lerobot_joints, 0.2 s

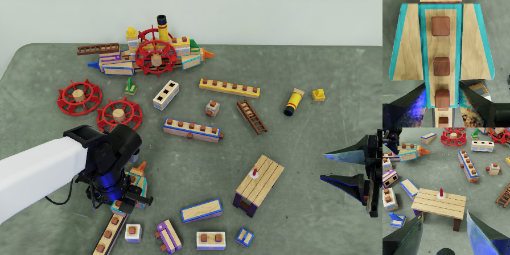R joints -26 81 67 -77 -61 -94, 277 -271 205, 35 79 -50, 91 -41 0, 46. L joints -30 97 67 -59 0 -10, 258 154 51, -2 0 -100, -33 -94 0, 31. Camera 5 -8 708, 58 0 -81, 1 -100 0
{"right_j1.pos": -26.0, "right_j2.pos": 81.4, "right_j3.pos": 66.7, "right_j4.pos": -76.8, "right_j5.pos": -61.2, "right_j6.pos": -94.4, "right_grip.pos": 52, "left_j1.pos": -30.1, "left_j2.pos": 97.5, "left_j3.pos": 67.0, "left_j4.pos": -59.3, "left_j5.pos": -0.5, "left_j6.pos": -10.2, "left_grip.pos": 36}

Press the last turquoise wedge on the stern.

{"right_j1.pos": -26.0, "right_j2.pos": 81.4, "right_j3.pos": 66.7, "right_j4.pos": -76.8, "right_j5.pos": -61.2, "right_j6.pos": -94.4, "right_grip.pos": 53, "left_j1.pos": -30.1, "left_j2.pos": 97.2, "left_j3.pos": 66.9, "left_j4.pos": -58.9, "left_j5.pos": -0.5, "left_j6.pos": -10.2, "left_grip.pos": 0}
